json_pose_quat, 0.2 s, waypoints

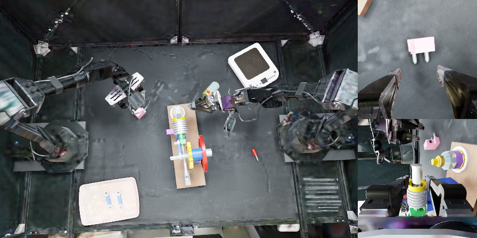R 108 -34 130, -11 96 -26, 2 -26 -96, 27. L 155 189 70, -25 -19 -95, -66 75 2, 49. Camera -158 24 1053, 23 -1 -97, -4 -100 0
{"right": {"position": [0.108, -0.034, 0.130], "rotation": [0.605, -0.794, -0.042, 0.036], "gripper": 0.027}, "left": {"position": [0.155, 0.189, 0.070], "rotation": [0.153, 0.348, -0.924, 0.046], "gripper": 0.049}}

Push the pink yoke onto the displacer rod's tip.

{"right": {"rotation": [0.607, -0.793, -0.046, 0.031], "gripper": 0.028}, "left": {"position": [0.156, 0.190, 0.060], "rotation": [0.131, 0.333, -0.933, 0.043], "gripper": 0.050}}
